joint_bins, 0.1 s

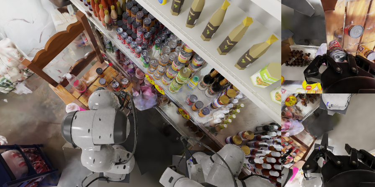R joints 60 -72 31 -158 32 92 -32, -68 -22 456, -2 9 -100, -98 -21 0, 72. L joints -4 7 7 -162 -48 172 87, 360 341 147, 10 -8 -99, 61 79 0, 56. Camera 72 133 1335, 30 2 -95, 8 -100 0

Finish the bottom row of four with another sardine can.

128 128 128 128 128 128 128 205 128 128 128 128 129 128 127 46
